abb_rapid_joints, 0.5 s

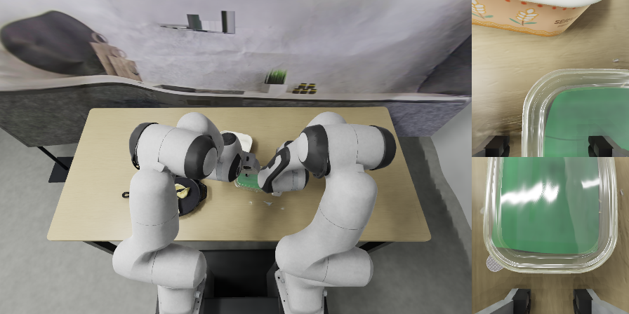R joints -11 25 15 -152 -3 178 -29, 400 -165 19, 2 11 -99, 98 -17 0, 35. L joints -11 30 -15 -139 -9 170 40, 428 0 21, -3 -15 -99, -17 -97 16, 62. Camera -121 5 1142, 49 1 -87, -1 -100 -1
T_ROB_R: MoveAbsJ [-11.1,25.3,14.6,-152.4,-3.4,178.3,-29.4], vmax, fine, tool0;
T_ROB_R: g_MoveTo 34.6;
T_ROB_L: MoveAbsJ [-11.0,29.9,-14.7,-138.7,-8.8,169.9,39.9], vmax, fine, tool0;
T_ROB_L: g_MoveTo 62.5;

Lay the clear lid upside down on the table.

T_ROB_R: MoveAbsJ [-10.1,26.3,13.8,-151.9,-3.5,178.9,-29.1], vmax, fine, tool0;
T_ROB_R: g_MoveTo 36.1;
T_ROB_L: MoveAbsJ [-11.6,30.8,-14.0,-138.3,-8.4,170.3,39.7], vmax, fine, tool0;
T_ROB_L: g_MoveTo 64.1;
